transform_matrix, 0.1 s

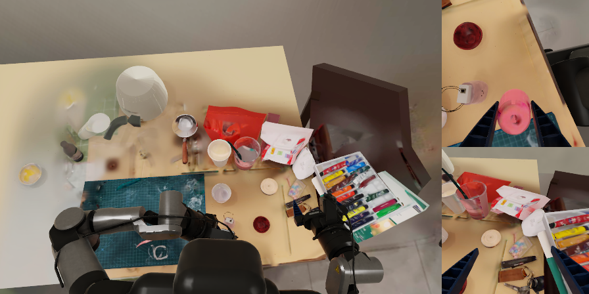R 345 -309 176, 80 23 -56, 27 -96 0, 101. L 217 -15 85, -9 -50 -86, -98 19 -1, 42. Camera 66 -34 1246, 39 2 -92, 5 -100 0
right matrix: 0.535 0.273 0.800 0.345 0.149 -0.962 0.228 -0.309 0.831 -0.003 -0.556 0.176; gripper: 0.101
left matrix: -0.169 -0.981 -0.090 0.217 -0.845 0.191 -0.499 -0.015 0.507 -0.009 -0.862 0.085; gripper: 0.042

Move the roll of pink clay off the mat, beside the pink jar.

left matrix: -0.173 -0.980 -0.101 0.207 -0.847 0.201 -0.492 -0.020 0.502 0.000 -0.865 0.047; gripper: 0.031
